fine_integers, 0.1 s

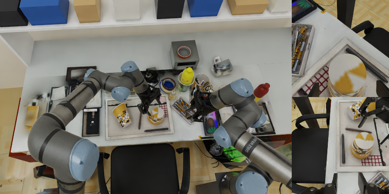R 344 -233 235, 0 52 -85, 100 -1 0, 36. L 430 -81 110, -40 -39 -83, -71 71 1, 87. Camera 5 8 1220, 41 -4 -91, -9 -100 0
34382,-23294,23464,-19161,-19032,-5427,3594,43017,-8068,11034,9877,-23803,2876,8736

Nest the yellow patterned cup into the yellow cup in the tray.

34377,-23303,23450,-19163,-19034,-5420,3582,42019,-8839,8936,10025,-23775,2677,8737
